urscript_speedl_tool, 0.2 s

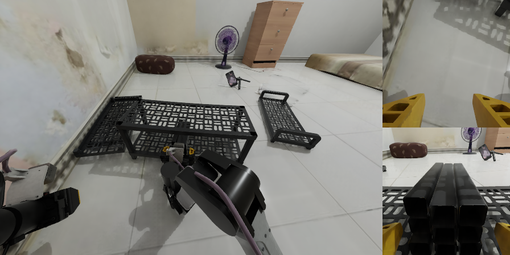R -43 457 374, 9 2 100, 100 0 -9, 93. L -336 370 117, -23 82 52, 92 0 40, 47. Camera 547, 2 65 76, 100 -3 0

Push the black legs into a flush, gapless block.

speedl(in_tool([-0.001, 0.000, 0.036, -0.01, 0.03, 0.02]), a=5) # right
rq_move(0) # right
speedl(in_tool([0.000, 0.000, 0.000, 0.00, 0.00, 0.00]), a=5) # left
rq_move(129) # left
